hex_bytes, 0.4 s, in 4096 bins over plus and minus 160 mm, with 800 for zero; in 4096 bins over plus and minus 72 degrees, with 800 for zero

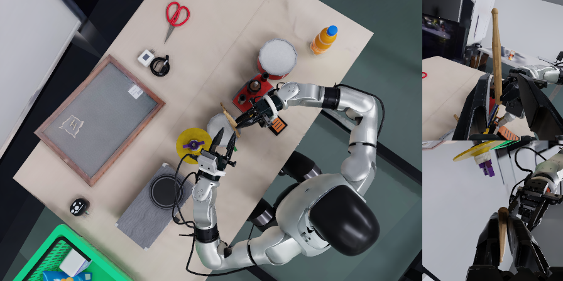R 73 954 139, -87 1 -49, 47 -30 -83, 11. L 42 909 106, 37 -15 92, 86 -32 -40, 29. Camera 1194, 0 100 10, 100 0 0

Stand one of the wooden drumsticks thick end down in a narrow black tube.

7F77FC808800805803FFF8027FB7FB800800800A33
